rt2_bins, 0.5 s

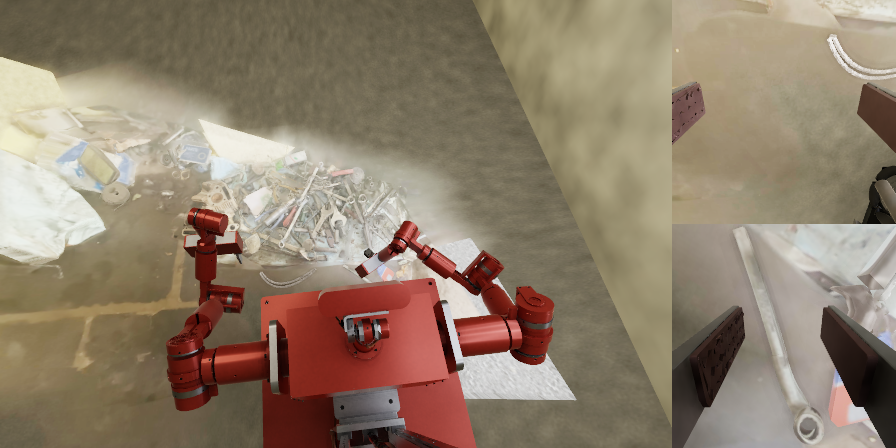R 360 -87 69, 14 27 -95, 52 -84 -16, 45. L 385 410 222, -5 1 -100, -1 -100 -1, 94. Camera -113 49 1395, 45 -3 -89, -11 -99 -2

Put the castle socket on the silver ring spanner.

0 163 154 124 133 123 97 131 128 128 128 128 128 128 0
